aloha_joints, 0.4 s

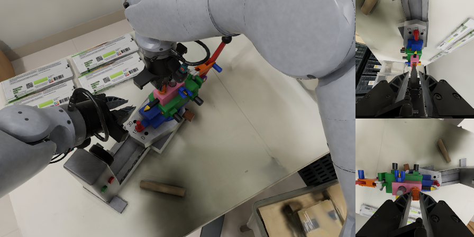R joints 36 -89 -77 -73 -19 -55 -5, 491 -132 192, -1 1 -100, -31 95 2, 13. L joints -40 -74 70 -104 63 18 20, 458 -38 241, 27 -76 -59, 94 34 0, 23. Camera 117 23 809, 41 -21 -89, -47 -89 0
[-0.700, -1.295, 1.215, -1.812, 1.099, 0.321, 0.351, 0.28, 0.623, -1.547, -1.336, -1.280, -0.326, -0.953, -0.080, 0.15]

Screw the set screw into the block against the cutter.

[-0.700, -1.295, 1.215, -1.812, 1.099, 0.321, 0.351, 0.28, 0.644, -1.763, -1.596, -1.270, 0.559, -0.913, 0.320, 0.00]
